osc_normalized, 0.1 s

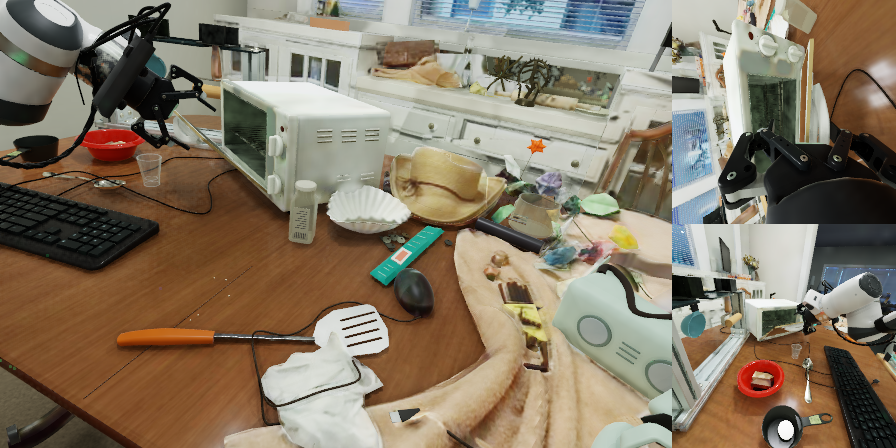R 595 -64 134, 61 -53 -58, -50 32 -81, 87. Camera 21 -638 352, 81 37 -45, 47 -88 11

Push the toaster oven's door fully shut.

[0.053, -0.032, 0.055, 0.000, 0.000, 0.000, -1.00]
